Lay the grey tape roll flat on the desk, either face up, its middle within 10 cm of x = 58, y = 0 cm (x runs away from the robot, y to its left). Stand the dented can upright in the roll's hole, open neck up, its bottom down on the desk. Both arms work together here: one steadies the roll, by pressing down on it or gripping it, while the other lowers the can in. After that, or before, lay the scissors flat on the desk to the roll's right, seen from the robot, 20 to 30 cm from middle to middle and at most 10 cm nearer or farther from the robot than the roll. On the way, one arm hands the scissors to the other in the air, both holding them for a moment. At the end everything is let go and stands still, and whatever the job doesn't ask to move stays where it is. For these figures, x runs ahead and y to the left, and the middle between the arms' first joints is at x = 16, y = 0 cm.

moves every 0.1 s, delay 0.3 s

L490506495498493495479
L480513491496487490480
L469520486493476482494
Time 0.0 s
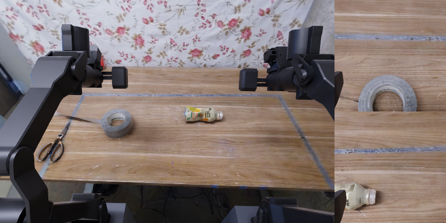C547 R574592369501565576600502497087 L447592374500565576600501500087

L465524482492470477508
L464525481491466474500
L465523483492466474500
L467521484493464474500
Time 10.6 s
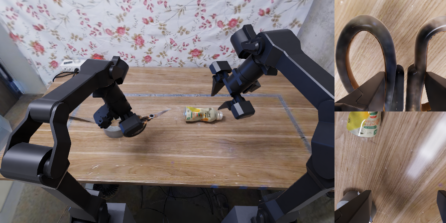C547 R538606360466592521528531409049 L472627355521597509456502590025

R477509500484513503500 L549496504500520500490
R482507500489509502500 L535497502500513500490
R491502500495503501500 L516499502499505500490
R497500500 L506499501
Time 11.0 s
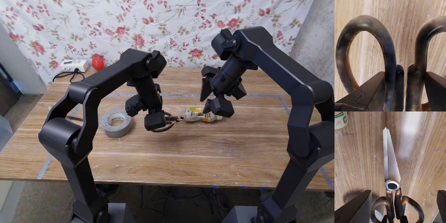C547 R526610358462592501500501400049 L499625358524597499496502600025

hold
hold
hold
R496512502501501500500
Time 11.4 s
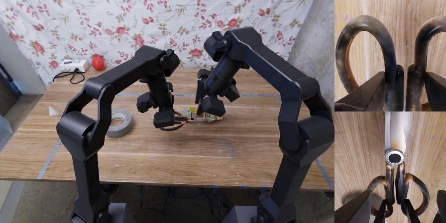C547 R524611358461592498498497400049 L502625358524597497500503600025

R491525503502501500500
R489533503
R489531503502500501500
R491524502
R492518501
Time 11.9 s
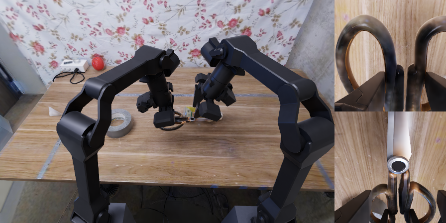C547 R522617359461592500497498400049 L502625358524597497500503600025

R495511501
R497508501
R499503500
hold
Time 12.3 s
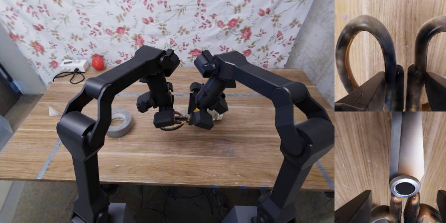C547 R518626359460592501497500400049 L502625358524597497500503600025

hold
hold
R500500499500500500460
R500500500500500500460
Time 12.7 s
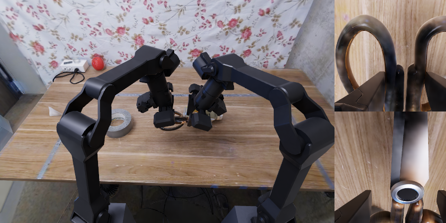C547 R518627360460592501497500400049 L502625358524597497500503600025

R500501500500500500467
R500500500500500500482
R500500500500500500482
R500500500500500500482
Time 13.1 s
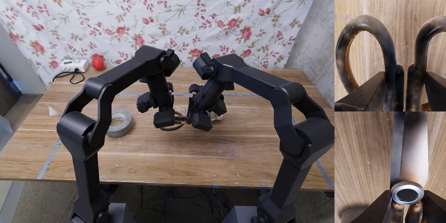C547 R518627359461592501497500400019 L503625358524597497500503600025

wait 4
L500500500500500500519
L500500500500500500519
L500500500500500500518
hold
hold
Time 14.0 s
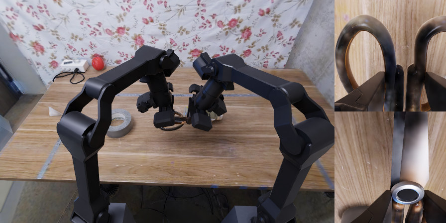C547 R518628359461592501497500400019 L502625358524597497500503600034

hold
hold
hold
hold
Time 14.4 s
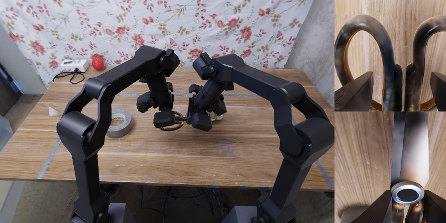C547 R518628359461592501497500400019 L502625358524597497500503600042

hold
L499497500
L498494500
L495488501
L493485501
R513501500 L482487503502502501500
R527502499 L471492506503504502500
R545508499500496500490 L458500510504508503500
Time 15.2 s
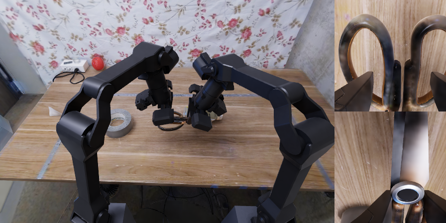C547 R518628359461592501497500400019 L501622359524597497500503600042

R555512499499493500490 L453506511505512505500
R558520500499490499490 L451509512505516506500
R555526500499489499490 L452509512505519507500
R549534501499489499490 L452509512505521507500
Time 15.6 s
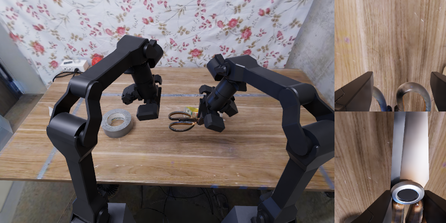C547 R534630359460592499502499400019 L486620362521598499510498599042

R545540502499489500490 L453509511504522508500
R534544501499491500490 L453509512502522508500
R525544500499492500490 L453509512501522507500
R514534500499496500490 L453510511500522506500
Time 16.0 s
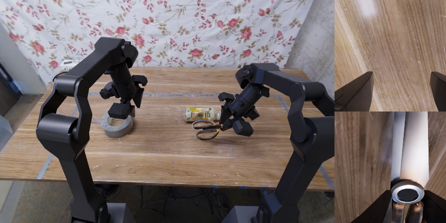C547 R552640360461592493515498401019 L469622366514599501534494594042

R508525500 L453511511500521506500
R505517500 L455518511499519506500
R504514500 L457524510498518505500
R502509500 L470524507498513503500
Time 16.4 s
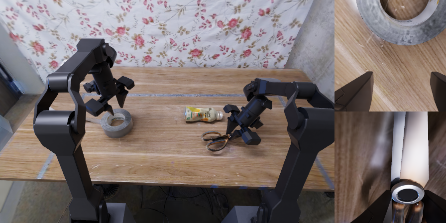C547 R561656360461591488523498403019 L450626370507600499562496579042

R501506500 L482521504499509502500
R501503500 L493511502500503501500
L498504500
hold
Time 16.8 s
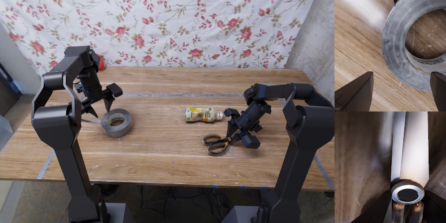C547 R562660360461591488523497403019 L435635373502600497577501563042

hold
hold
hold
R500500500500500500524 L498508501500500500516
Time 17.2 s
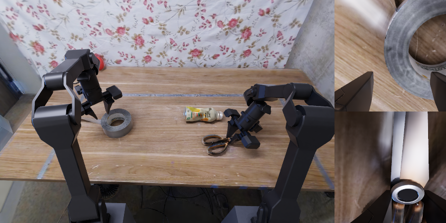C547 R562661360461591488523497403019 L434637374501600496578501562042

R500500500500500500524 L497516503500500500516
R500500500501500500522 L496527502499500500506
L497533501
R501497500 L498531501
R502494501 L500526500
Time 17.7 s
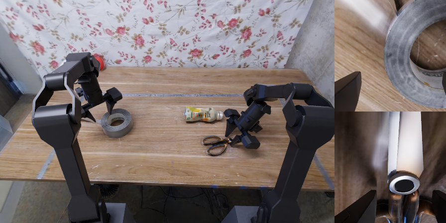C547 R562661360461591488523497403042 L434641374501600497578501562059

R505488502 L500520500
R506483502 L500517499
R508472503 L500514499
R508465502 L500512499
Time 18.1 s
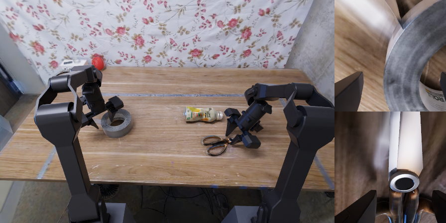C547 R563660360461591489523498403041 L433652374501600496578501562057

R506466501 L500509500
R504473501 L500507500
R502486501 L499503500
R500495501
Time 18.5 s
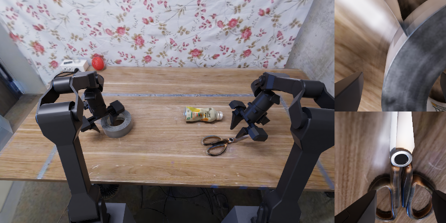C547 R566648361461591489523498403041 L433657374501600496578501562057

hold
hold
L500501500500500500460
L501501500500500500460
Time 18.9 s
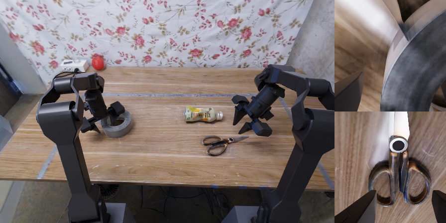C547 R566643361461591489523498403041 L433659374501600496578501562057

L500501499500500500460
L500500499500500500476
L500500499500500500478
L500500500500500500478
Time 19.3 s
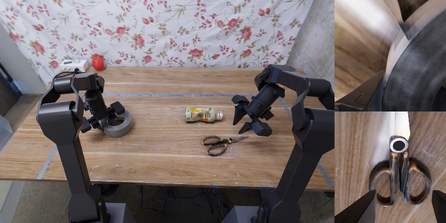C547 R567643361461591489523498403041 L433659374501600496578501562025

L500500500500500500478
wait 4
L500498500
L502495499
L510489499
L517484498
L533486495500496500490
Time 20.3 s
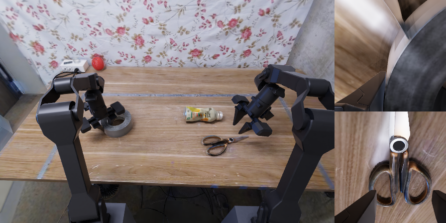C547 R567643361461591489523498403041 L433659374501600496578502562024

L546491491500493500490
L554495489500490500490
L555497488501489500490
L555498489501488500490
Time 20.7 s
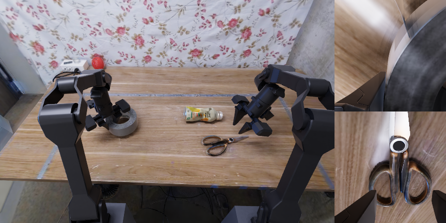C547 R567643361461591489523498403041 L442654372500600495576503564024

L556499489501488500490
L556499489500488500490
L556499489500489499490
L551502490501491499490
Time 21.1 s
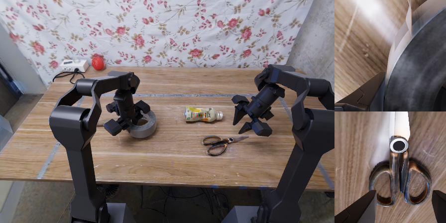C547 R567643361461591489523498403041 L467653367499600496564504577024

L545505491501493500490
L531509495500496500490
L519510498
L508508499
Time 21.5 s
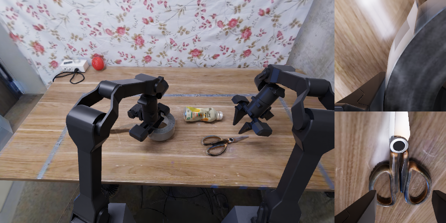C547 R567643361461591489523498403041 L486654363499600496554504584024

L505505500
L502502500
hold
hold
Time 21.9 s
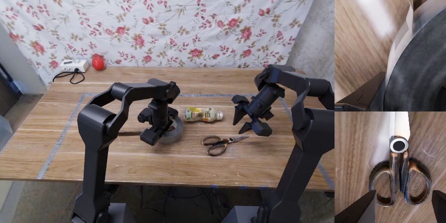C547 R567643361461591489523498403041 L493658362499600496553504585024

hold
R500500500500500500540 L500501500500500500536
R500500500499500500540 L500501499500500500536
R500500500500500500530 L500500499500500500532
R501500499500500500509 L500500500500500500510
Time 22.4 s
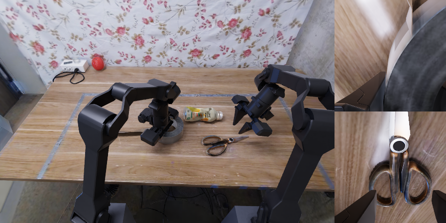C547 R567643361461591489523498403056 L493658362499600496552504585026

hold
hold
hold
hold
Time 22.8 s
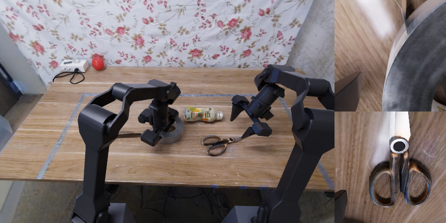C547 R567643361461591489523498403085 L493658362499600496553504585058

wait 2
R498498503 L500494501
R497496505 L500488500
R496493510 L500474501501501499500
R495492512 L500464500502503498500
R492489518 L501464500510514492500
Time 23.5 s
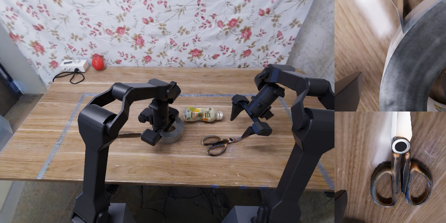C547 R566643362461591489523498403085 L493657362499600497553503585058

R490487521 L501471500517525486500
R487486526500504500500 L500478500523530485500
R486485530500508499500 L499479500525530487500
R485488533500512499500 L498481499527529490500
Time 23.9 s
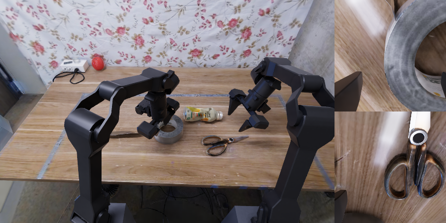C547 R563639369461592489523498403085 L493643363510599508566487574058

R484490533501513500500 L496482497529529492500
R484496534501513500500 L495485495532527495500
R484499535501512500500 L493486494534526498500
R487501527500509499500 L490490492536524501500
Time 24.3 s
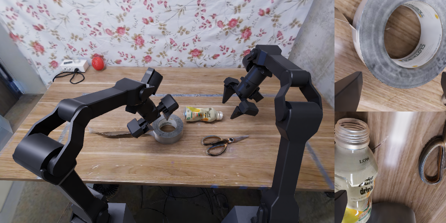C547 R558634380462592493512498401085 L493636363531590531583458537058

R492500519500506499500 L488493491538522503500
R496500509 L488500490540519506500
R499500503 L488505490540517508500
L493513496541515511500
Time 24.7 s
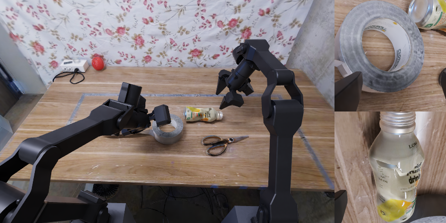C547 R552634392462593500497499400085 L490631360549568554586451483058

L499518501541515512500
L504521504528510508500
L505520506515505504500
L504512504504501501500
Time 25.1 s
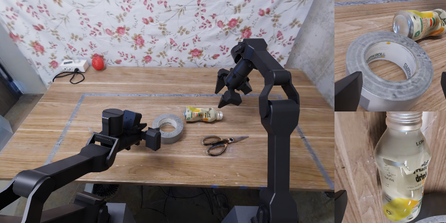C547 R552634393462593500496499400085 L486635358559539571580482443058

L501504501
hold
hold
hold
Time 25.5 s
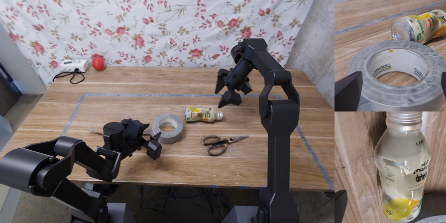C547 R552634393462593500496498400085 L488641360562528573576499435058

hold
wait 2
R499507500 L500500500501500500460
R498515499500499500500 L500500499500500500460
R495526498498498500500 L500500500500500500460
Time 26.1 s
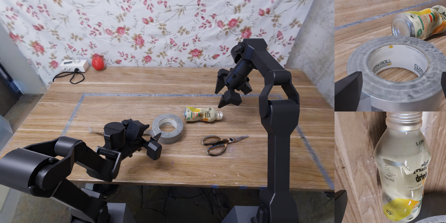C547 R552634393462593500496498400085 L488641360562528573576499436058

R493531499 L500501500500500500479
R490533499
R488533500
R490528500
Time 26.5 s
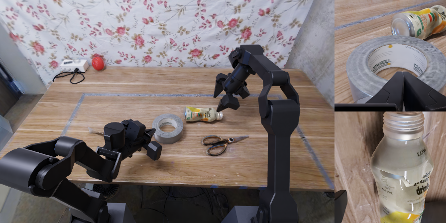C547 R551641393462593499497497400085 L488641360562528573576499435000

R491523500
R494516500
R496511500
R499505500
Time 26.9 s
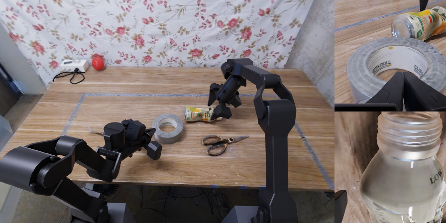C547 R546654392463593498498497400085 L488640360562527573576500435000

R499502500
hold
hold
R500500500500499500460
